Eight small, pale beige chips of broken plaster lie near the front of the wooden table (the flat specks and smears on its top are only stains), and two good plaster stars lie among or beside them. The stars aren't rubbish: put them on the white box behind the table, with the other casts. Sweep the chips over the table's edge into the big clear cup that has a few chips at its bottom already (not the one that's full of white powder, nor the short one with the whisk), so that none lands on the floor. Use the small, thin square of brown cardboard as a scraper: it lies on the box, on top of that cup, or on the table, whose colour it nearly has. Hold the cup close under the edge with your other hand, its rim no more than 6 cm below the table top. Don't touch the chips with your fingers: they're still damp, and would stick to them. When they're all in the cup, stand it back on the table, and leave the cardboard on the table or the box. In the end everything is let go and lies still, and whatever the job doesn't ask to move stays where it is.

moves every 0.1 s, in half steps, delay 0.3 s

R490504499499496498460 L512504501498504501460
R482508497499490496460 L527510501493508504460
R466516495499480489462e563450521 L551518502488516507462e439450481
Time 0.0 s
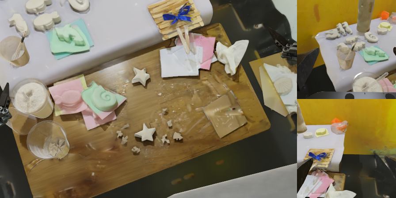C573 R572669347453531582587504549102e624675200 L416666308506526596600497494102e441679157

R456524494498476485481e580432534 L570522503485522510481e419432480
R465526492495480488492 L558522501487518509492
R465524492494480490500 L558522501487518509500
R458524493495478486500 L566524502483520510500e421442509
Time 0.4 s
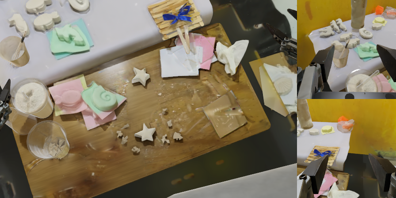C573 R566671346446535576581498559056e632669204 L424669309514533593599501485056e433673156

R460520495497478487500e555442550 L562518502485520508500e416432512
R460520495497478489500e557434555 L564524501485520508500
R458528493495476486500 L566528502483520510500
R463526492497478489500 L563518503487520509500e422440541
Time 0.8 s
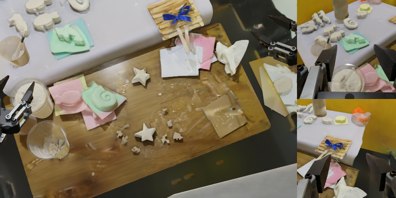C573 R559675345439541568573495569054e641662211 L434672310522542588596504474054e421664157

R462522496499478487500 L562516502487520509500e416422547
R458524495498476485500e536434580 L565530497482522512500
R460518495497478487500e533430577 L561524498487520511500
R464522494497480487500 L556528493489518509500
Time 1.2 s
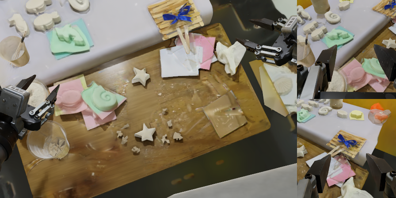C573 R551680343433548556560490579054e650651223 L447676311530552580592506461054e406654164

R460524495497478487500 L558538487485518508500e434388575
R462520496497478489500 L556540484485518508500e432358587
R466520497497480489500 L548550478487518511500
R466524497497480487500 L546554475485518508500
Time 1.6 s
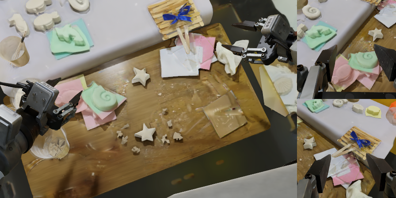C573 R542684341429555545545487588054e655637239 L459682310537562570585508448054e393639177

R466528495498478485500e446274649 L545558473485518510500
R479528492497484487500e454372593 L522542481489510509500e501418585
R483530493497486489500 L529540479490512506500e504462574
R470530496497482489500 L541544480490514506500
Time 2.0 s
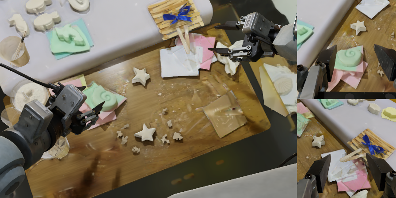C573 R534686340427560533531485594054e654611260 L470690307541569559578507437054e383609199

R460532495497478487500 L548554476487518509500
R478522498498486491500 L530534483490512506500
R478522498498486493500 L529534485490510506500
R470528496496482491500 L538544482490514508500
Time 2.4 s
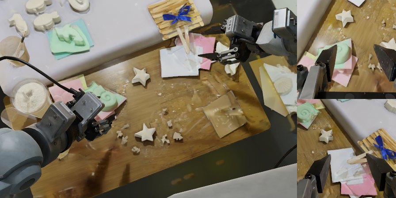C573 R527693338430568521515485598054e642591279 L479700303543577548570506428054e385594221

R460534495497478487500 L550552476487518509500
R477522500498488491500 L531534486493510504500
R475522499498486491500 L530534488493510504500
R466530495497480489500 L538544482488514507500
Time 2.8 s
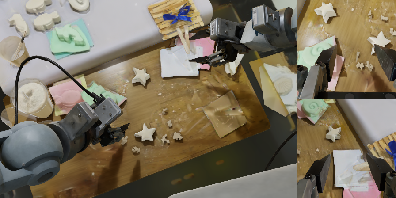C573 R521698337433573511502486599054e632587290 L486708299543582538562503422054e390591239

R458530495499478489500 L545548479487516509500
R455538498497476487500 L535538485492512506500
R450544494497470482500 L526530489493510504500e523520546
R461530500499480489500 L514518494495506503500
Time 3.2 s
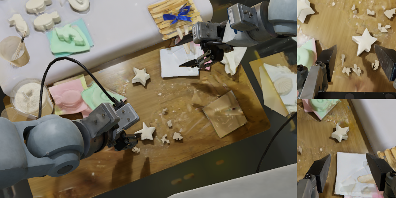C573 R515703336437578502488488599054e619585301 L494716295543586528555500417054e396592253

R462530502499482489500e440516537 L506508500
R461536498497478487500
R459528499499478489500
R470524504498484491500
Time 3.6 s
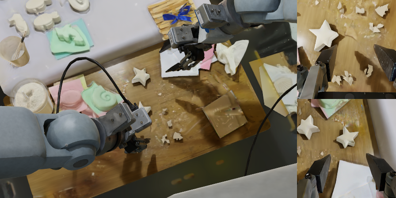C573 R507711334445583490472492596054e604585310 L497720294542588523551498414054e400594261

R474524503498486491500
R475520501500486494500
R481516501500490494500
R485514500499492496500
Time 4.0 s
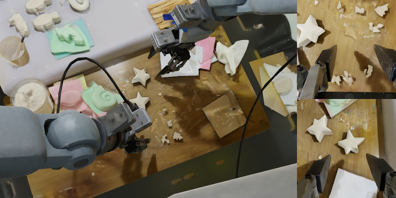C573 R500716333454587482458497591054e593588316 L497720294542588523551498414054e400595261

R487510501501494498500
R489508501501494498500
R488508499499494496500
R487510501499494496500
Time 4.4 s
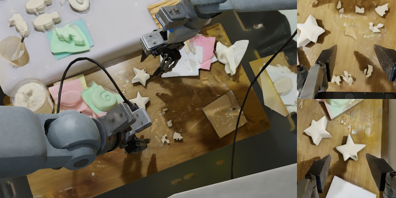C573 R497719332457588479453498588054e585590318 L497720294542588523551498414054e400595261

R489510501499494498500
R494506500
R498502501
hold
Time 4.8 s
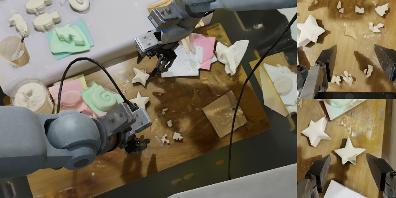C573 R495721332461589476449500586054e582591319 L497720294542588523551498414054e400595261

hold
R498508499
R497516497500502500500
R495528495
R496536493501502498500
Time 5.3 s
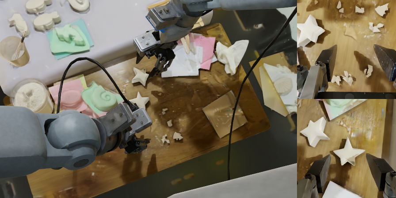C573 R495721332461589476448500586054e580592320 L497720294542588523551498414054e400595261

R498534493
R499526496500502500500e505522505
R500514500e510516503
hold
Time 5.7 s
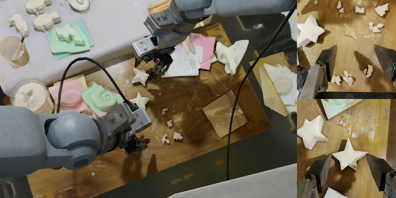C573 R493727331461589476449500586054e579595321 L497720294542588523551498414054e400595261

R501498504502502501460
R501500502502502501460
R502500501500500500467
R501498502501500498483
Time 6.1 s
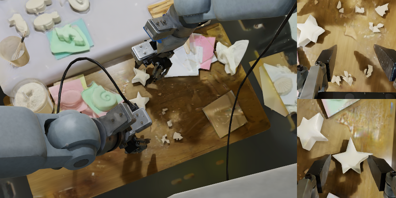C573 R493729330460589477450500586049e579597321 L497720294542588523551498414054e400595261

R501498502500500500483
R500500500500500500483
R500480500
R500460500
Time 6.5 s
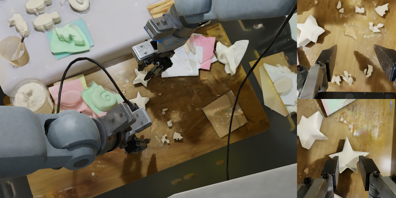C573 R494729331460589477450500587028e580597321 L497720294542588523551498414054e400595261

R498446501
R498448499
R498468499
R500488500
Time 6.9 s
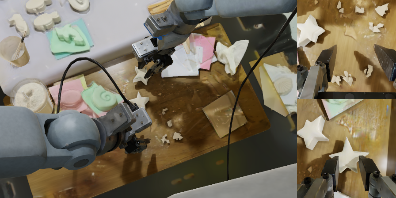C573 R494723331461589477450500587028e581594320 L497720294542588523551498414054e400595261

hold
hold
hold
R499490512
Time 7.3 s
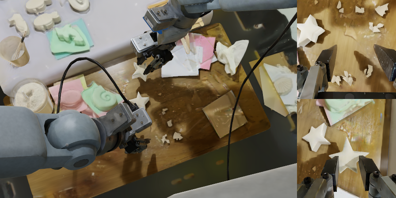C573 R493719331461589477450500587028e582591319 L497720294542588523551498414054e400595261

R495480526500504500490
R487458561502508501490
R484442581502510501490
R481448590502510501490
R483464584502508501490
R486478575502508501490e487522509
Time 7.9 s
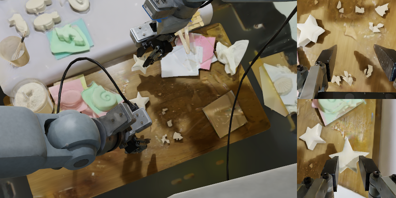C573 R492712339460589478454501589028e581590319 L497720294542588523551498414054e400595261

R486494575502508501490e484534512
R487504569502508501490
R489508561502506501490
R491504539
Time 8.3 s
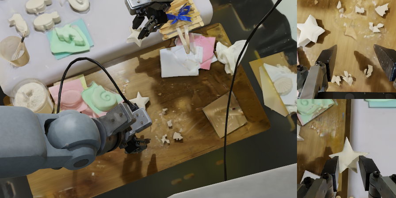C573 R490707353459589480458501591028e578591319 L497720294542588523551498414054e400595261

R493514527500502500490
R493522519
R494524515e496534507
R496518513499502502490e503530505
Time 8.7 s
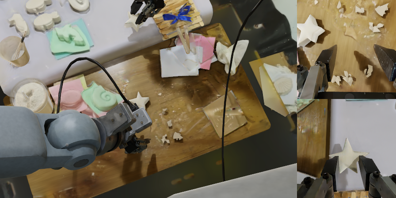C573 R488708363458589482461500592028e575597321 L497720294542588523551498414054e400595261

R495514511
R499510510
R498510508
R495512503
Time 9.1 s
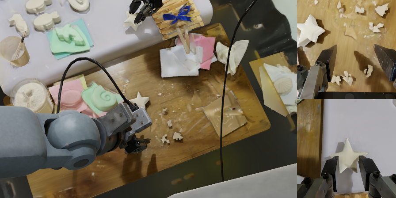C573 R487712366458589482462500592028e573602322 L497720294542588523551498414054e400595261

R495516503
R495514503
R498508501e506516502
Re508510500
